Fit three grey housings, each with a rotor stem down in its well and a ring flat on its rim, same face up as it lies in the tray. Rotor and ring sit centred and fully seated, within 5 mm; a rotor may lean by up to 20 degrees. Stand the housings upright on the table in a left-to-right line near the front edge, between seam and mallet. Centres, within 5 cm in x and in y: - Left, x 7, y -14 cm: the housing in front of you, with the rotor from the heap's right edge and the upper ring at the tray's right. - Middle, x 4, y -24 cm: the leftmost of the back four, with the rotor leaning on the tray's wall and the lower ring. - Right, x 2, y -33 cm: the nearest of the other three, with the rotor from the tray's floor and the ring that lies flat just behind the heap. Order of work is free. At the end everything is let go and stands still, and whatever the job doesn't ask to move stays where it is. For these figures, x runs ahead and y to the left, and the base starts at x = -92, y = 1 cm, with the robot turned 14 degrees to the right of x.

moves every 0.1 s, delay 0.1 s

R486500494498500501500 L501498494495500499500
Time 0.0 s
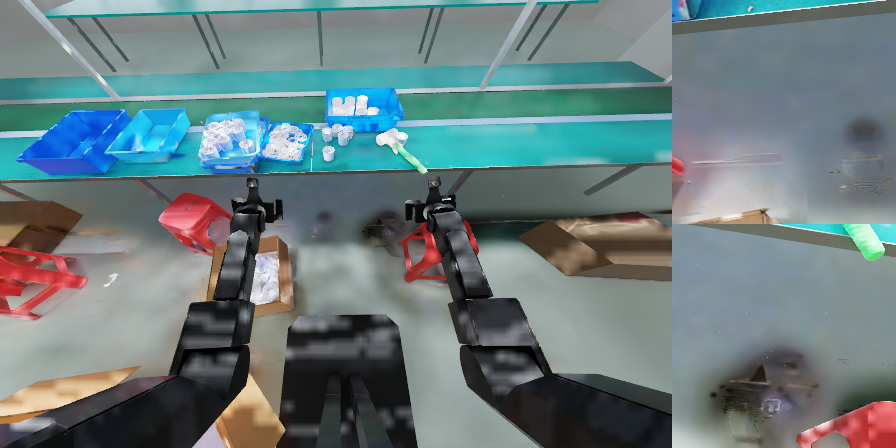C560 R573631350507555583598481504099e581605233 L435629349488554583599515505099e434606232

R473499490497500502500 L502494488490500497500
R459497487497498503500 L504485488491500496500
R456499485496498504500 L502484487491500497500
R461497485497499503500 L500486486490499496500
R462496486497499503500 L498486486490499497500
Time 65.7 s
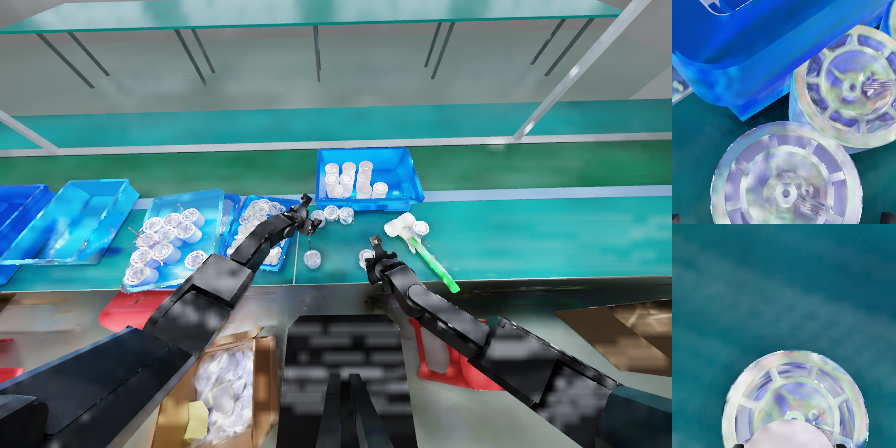C560 R527654309474577559592500540029e598598236 L478656353547565560578500438067e423595260

R497504505 L502506502
R496504504 L503505503
R497504504 L503504503
R497503504500499500500 L504503503
R497502503 L503504503499501500500
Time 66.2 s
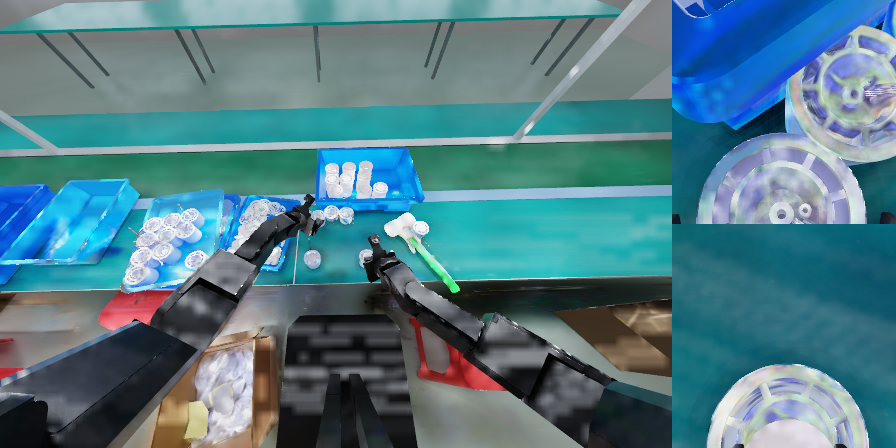C560 R526656310475577559592500540029e597598238 L479658354548565559578500437067e425595263

R498501504 L502503503
R497500502 L501502503
R497500501 L500502501
R497499502 L501502500
R497499501
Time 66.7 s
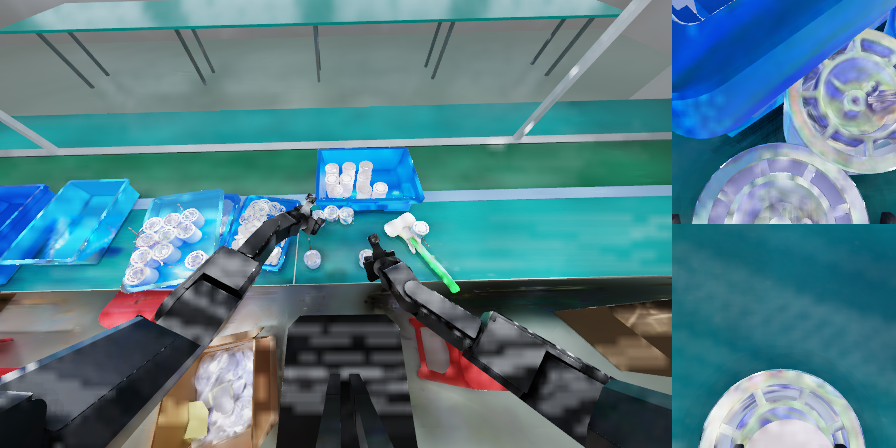C560 R527657311475577559592499540029e597598238 L480660355548565558577500437067e426594265

R497499501
hold
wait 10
R499500501
hold
hold
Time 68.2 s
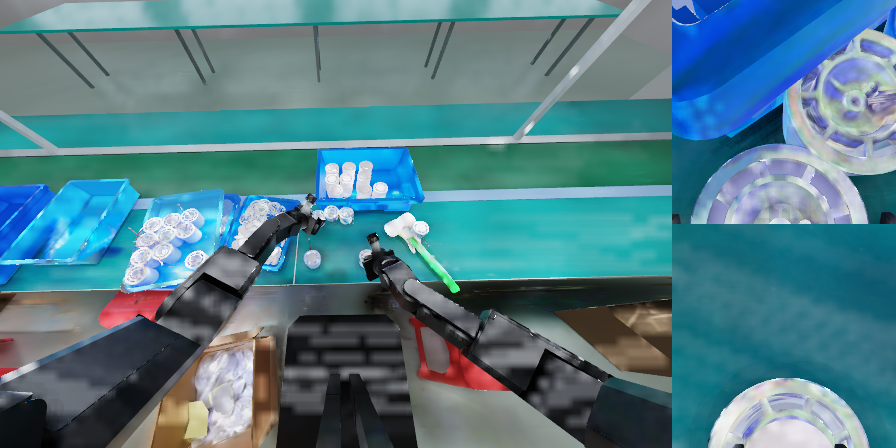C560 R526656312474577559591500540029e597598239 L480660355548565558577500436067e426594265

hold
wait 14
R501500500
R501500500500500500514 L500501500500500500482
R501500500500500500512 L500501500500500500482
R501500500500500500507 L500501500500500500491
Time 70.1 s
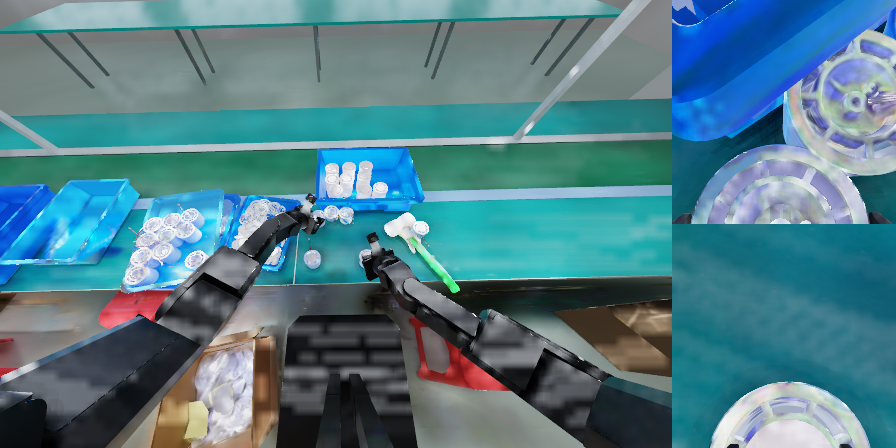C560 R526656312474577559591500540033e597598239 L480660355548565558577500436059e426594265

L500501500500500500493
L500501500500500500493
L500501500500500500493
R502494496 L497494497
R504489492 L494487495
R505485490 L485477489
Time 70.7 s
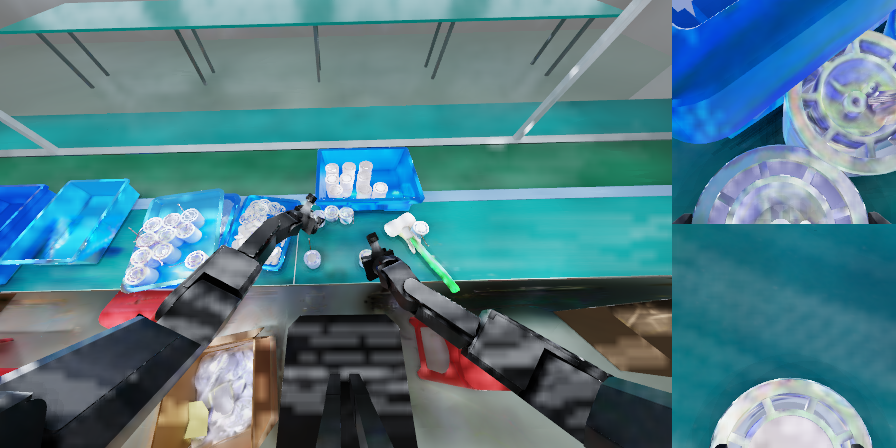C560 R526656311474577558591500541040e597598239 L481659355548566558577500436058e425594264

R506486488 L477471483
R505490488 L472477485
R506489490 L484479480
R508488490 L498479473502498499490
R509491490 L502482472
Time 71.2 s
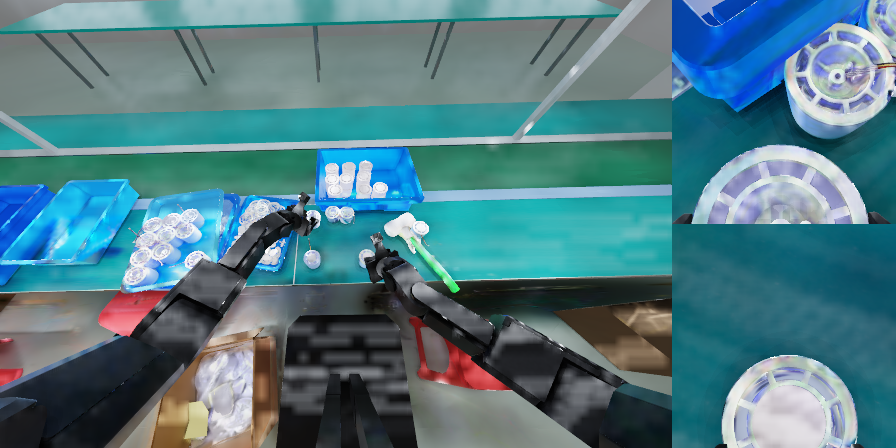C560 R527650308473577558591501541040e601597237 L477650347548566558577500436058e419595255

R510492490501498499500 L507489473501499499490
R511491491 L509493476501497499490
R513490491 L517494473
R512491489500499500500 L520499468500498499490
R512490490 L527496468e517512470
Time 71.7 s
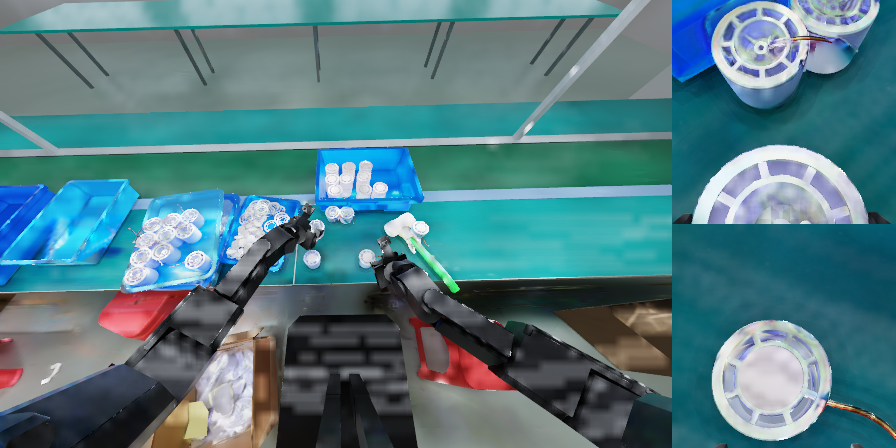C560 R531647304473577558590500543040e606594234 L481648335545566560580501439058e419599242

R513490492501499500500 L531495468501500498490
R513491491 L528496469500498498490
R513491491500498500500 L524496470
R514491491 L526496468500499498490
R516491491 L527502467
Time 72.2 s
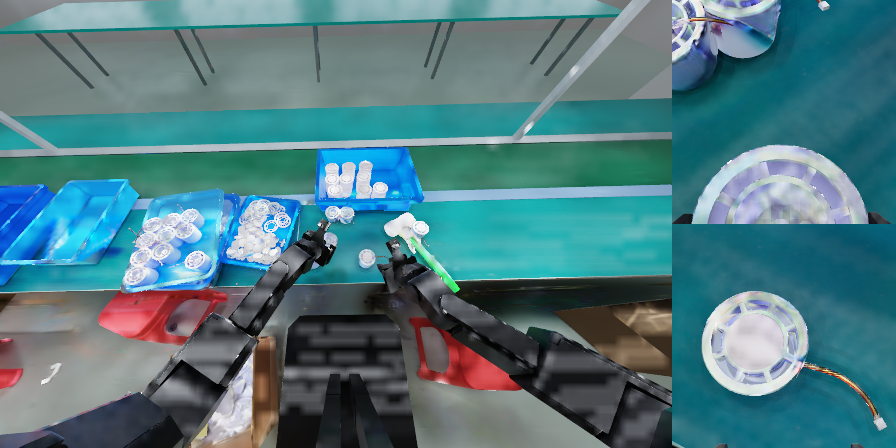C560 R537644301471577557589500545040e612589231 L494648321543566562581502442058e427603231

R515491489500499501500 L527506468500499498490
R512492490 L520507474
R515491492501498499500 L513515483
R514490491 L503521493
R513492491500499500500 L498523495
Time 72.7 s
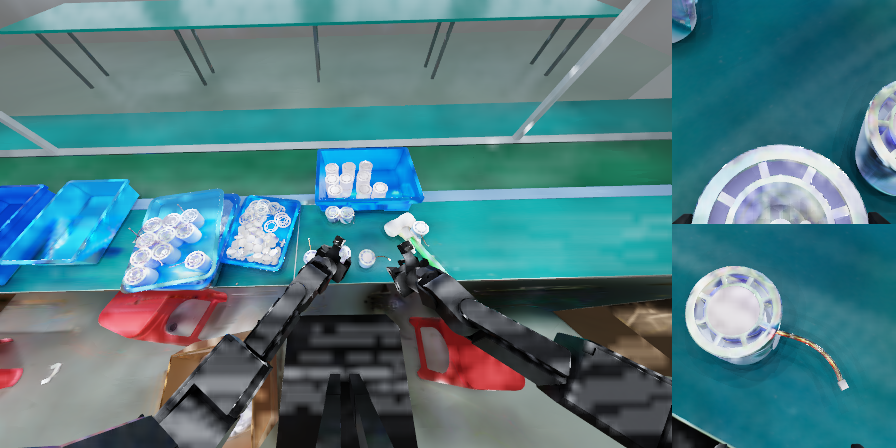C560 R543641297470577557588500547040e619584229 L504651311544564563582500442058e433605223

R512492491500499500500 L497519495
R511491492500498501500 L500510498
R512492491 L501507499
R510494495 L500504499
R506494495 L500502501
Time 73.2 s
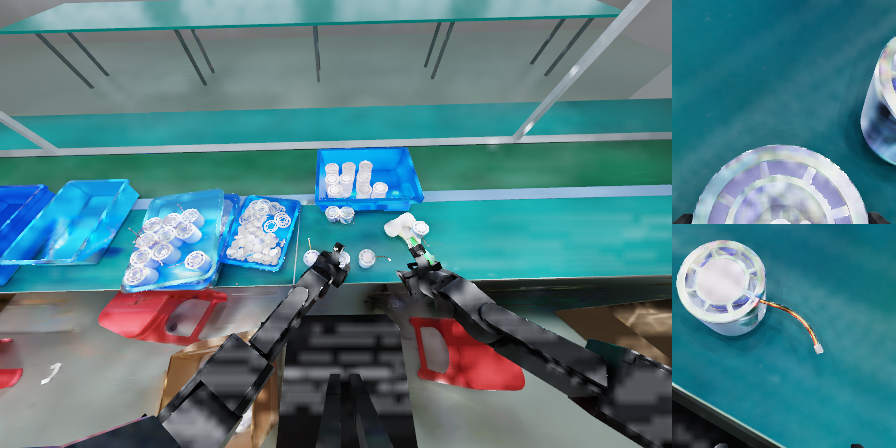C560 R548638294468577555587500549040e624578227 L503658309544566562582500442058e434606223

R505494494
R508495494500499500500 L500500501
R509495495 L500500501
R508494495 L500501501
R507495494500499500500
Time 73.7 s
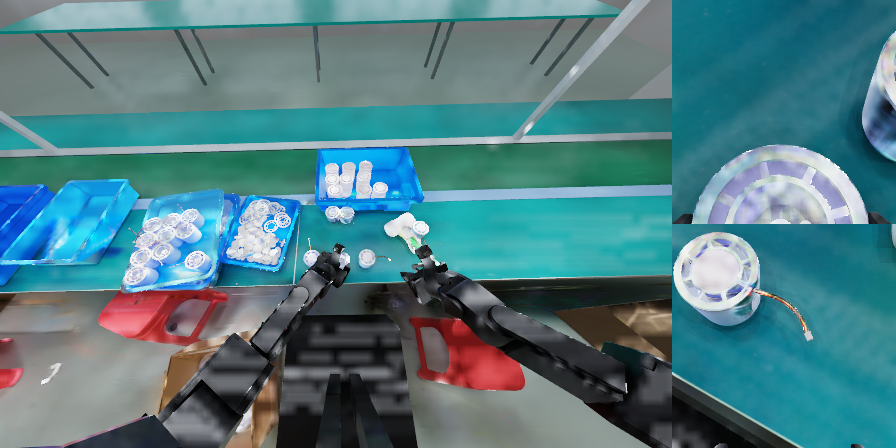C560 R551637293468577555587500550040e627575226 L503659309544565562582500442058e434606223

R504496495
R503497498e501499494
R501497499e499501494
R500498498
R498497499
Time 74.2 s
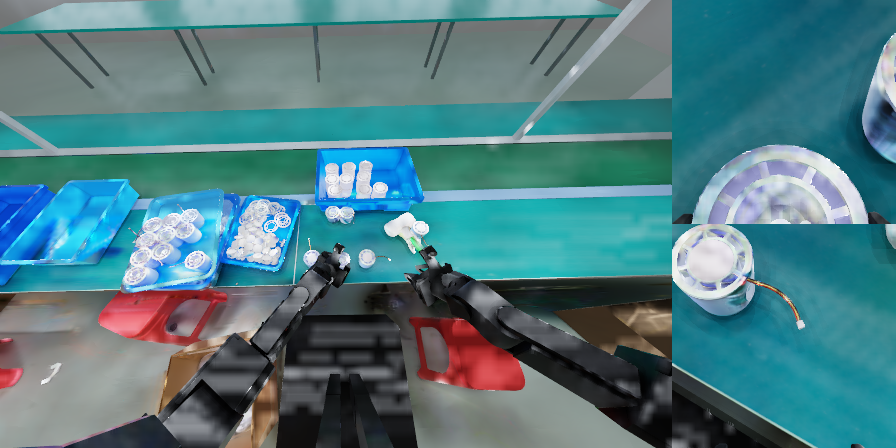C560 R553636292467577555586501551040e628573225 L503659310544565562582500442058e434606223

R498498498
R498498499
hold
R499499501
hold
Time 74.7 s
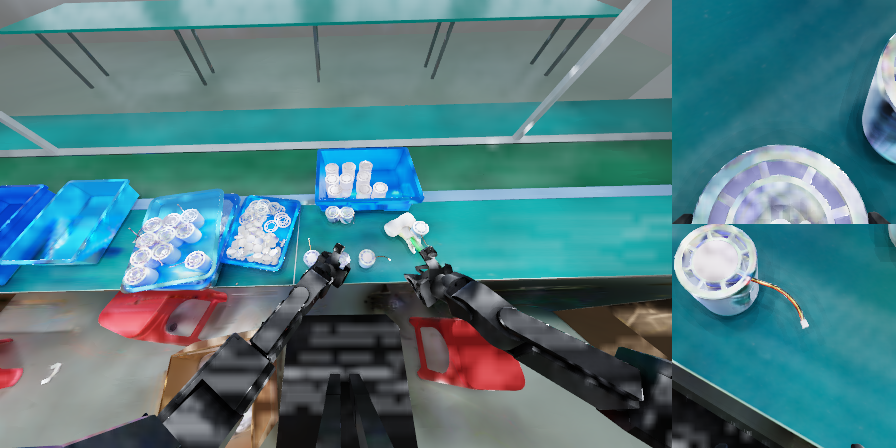C560 R552636291467577554586501551040e628573224 L503659310544565562582500442058e434606223

hold
hold
L499501500500499500517
L499501500500499500517
L500500500500500500513
hold
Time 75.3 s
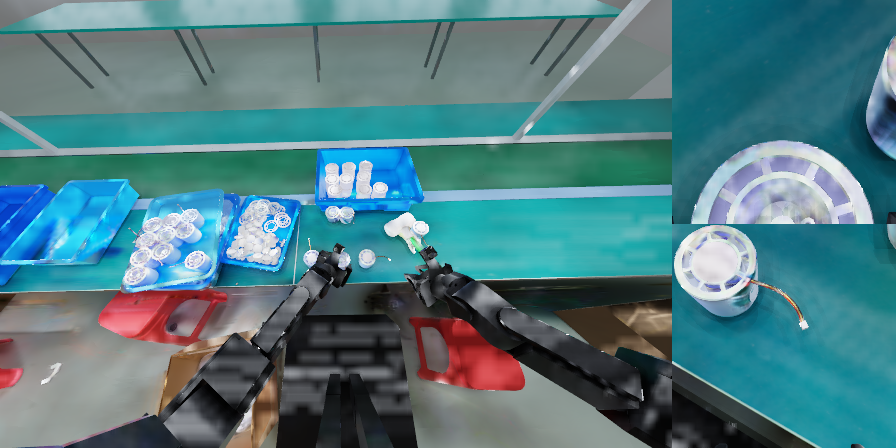C560 R552635291467577555586501551040e628573224 L503660310543566562582500443073e434606223

L500498501
L500498501
hold
L491487489
L482475477
L471474482499505502494
L458486493496510507494
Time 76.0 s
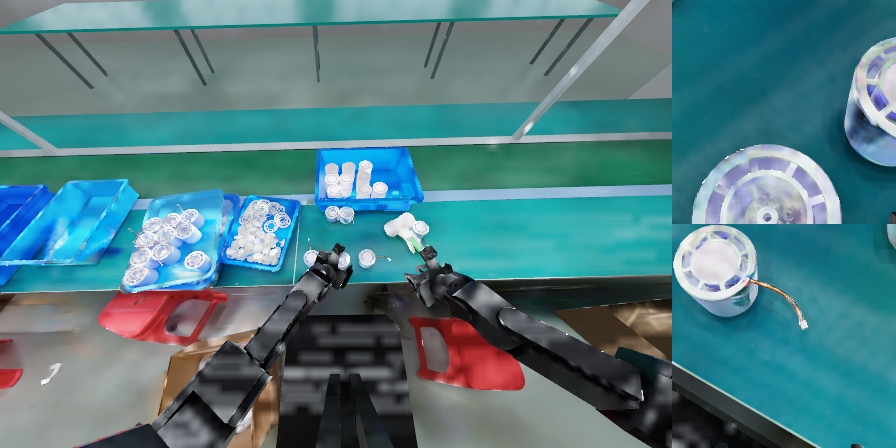C560 R552635291467577555586501551040e628574224 L503654305545565561581499441073e431605221

L452491515498512510490
L456489527499512509493
L468493522500508507500
L468497519499508507493
L466500515496512509493
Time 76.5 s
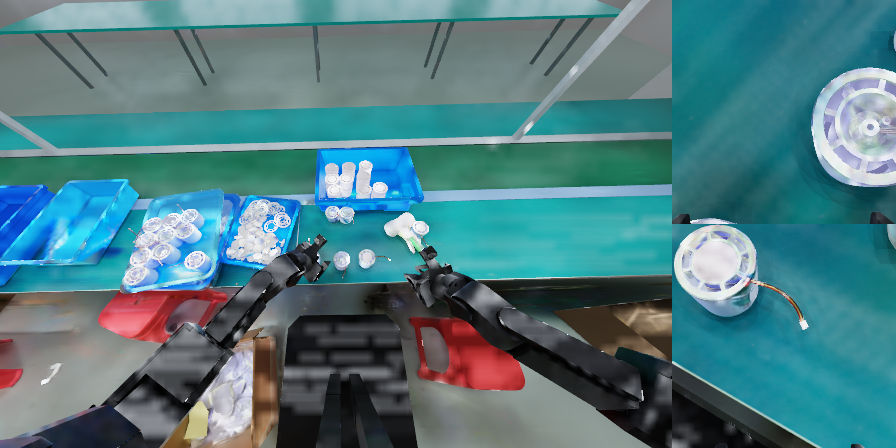C560 R552635291467577555586501551040e628574224 L487650309548574547567504426059e414598229

L464502517497508509500
L463500519497508508493
L466503512495512509493
L465505512497508509500
L462501518497507509493
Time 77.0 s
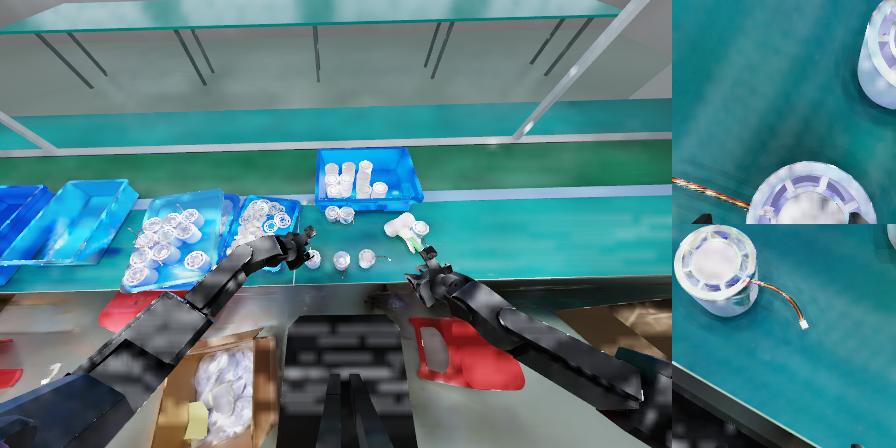C560 R552635291467577555586501551040e628574224 L474649316547582533550507414046e405591242

L466503512494512509493
L467503515496508508500
L462501519497507508493
L463503512495511509493
L466503513496507508500
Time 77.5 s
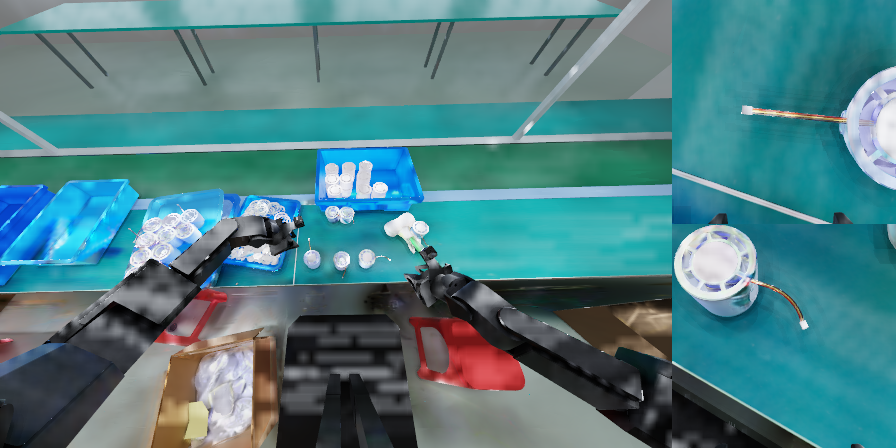C560 R552635291467577555586501551040e628574224 L462649322542589519531506405033e400583255

L463499517497507508493
L461503512495511510493
L464503514496507509500
L465501515497506508493
L467505509496509508493
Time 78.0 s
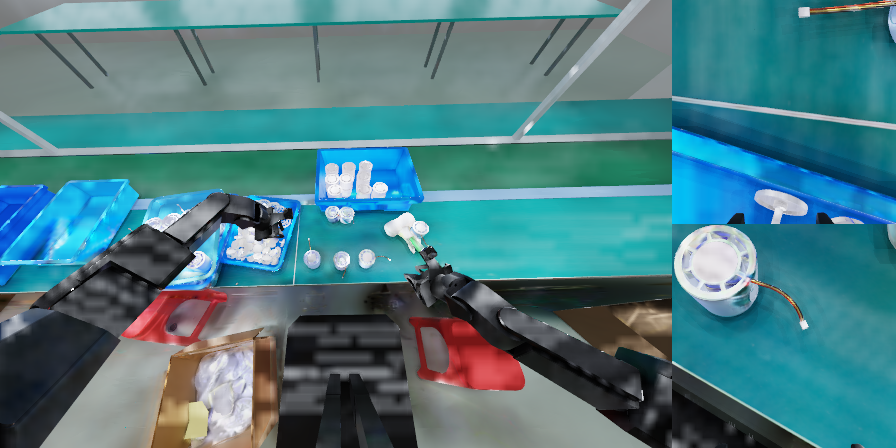C560 R552635291467577555586501551040e628574224 L450647330534594508513504401022e398574268

L469504510495507508500
L479501508497502505500
L490509502499502503500
L495515497499504502500
L498515497498504501500
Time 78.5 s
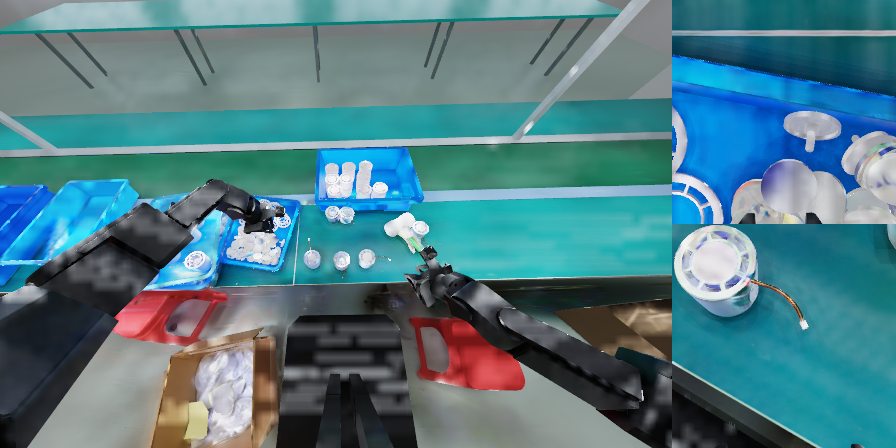C560 R552635291467577555586501551040e628574224 L440650333526597501502501400017e399568275

L501510501499503500500
L501508501499502500500
L498510499499502501500
L499510499499502501500
L500509500499503501500
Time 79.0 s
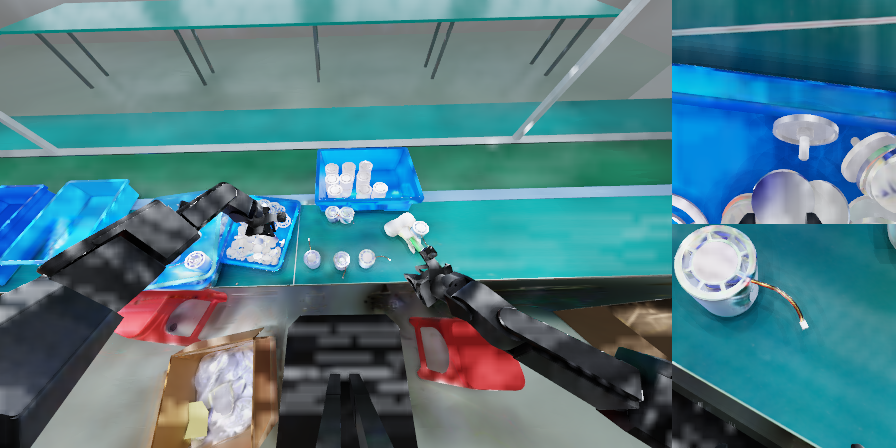C560 R552635291467577555586501551040e628574224 L441654333526597499496500400017e401568278

L500506500
L499503500
L499502500
hold
hold
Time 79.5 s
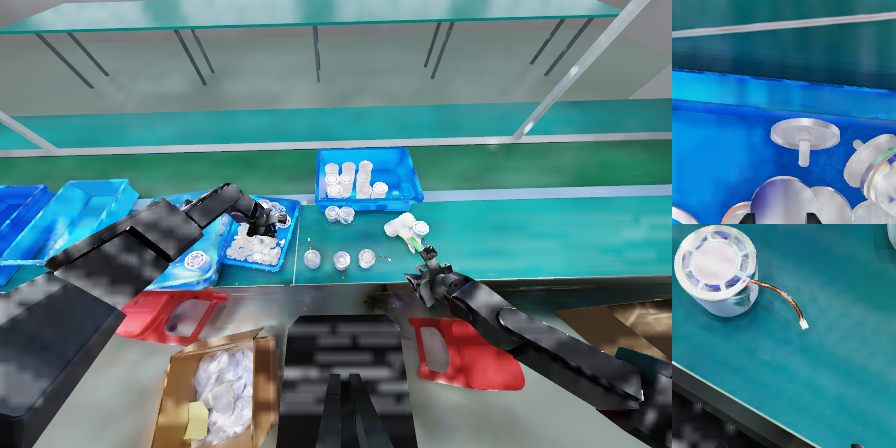C560 R552635291467577555586501551040e628574224 L441656333526597498494499400017e402568280

hold
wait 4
L502508497
L505516495
L505515492
L504514492
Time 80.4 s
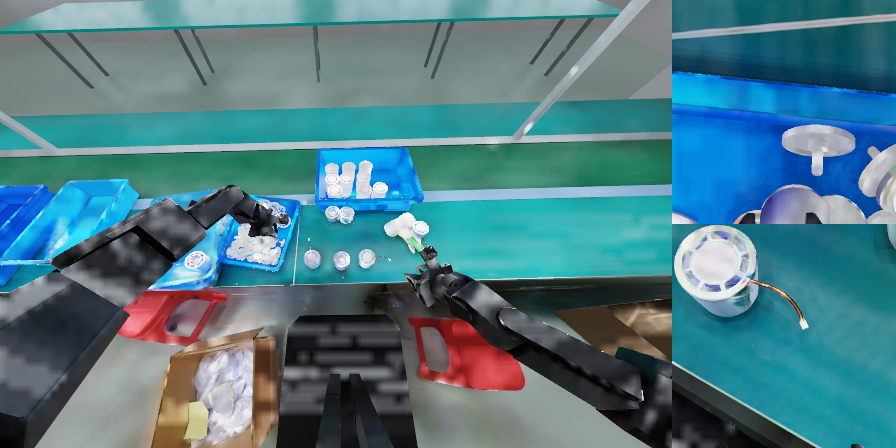C560 R552635291467577555586501551040e628574224 L441658334525597499494501400017e403568281

L501515491
L502516489
L502515488
L502513490
L501513490
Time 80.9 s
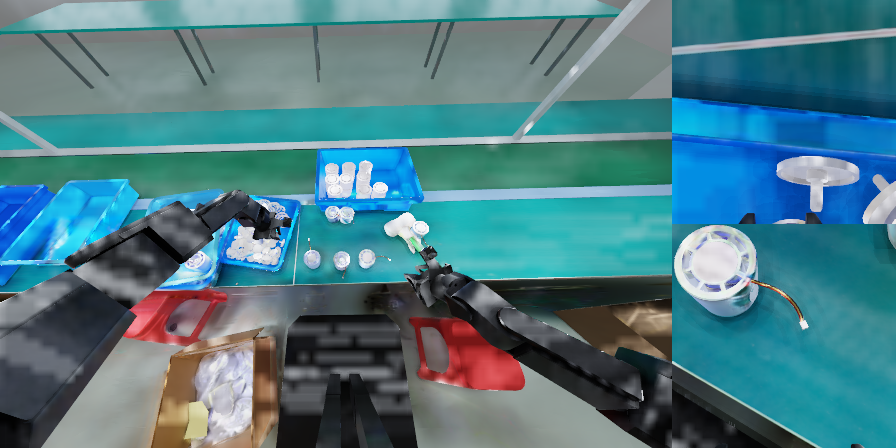C560 R552635291467577555586501551040e628574224 L443662333525597499494501400017e406570282

L501511490
L501510490
L501510491
L500509492
L501508491
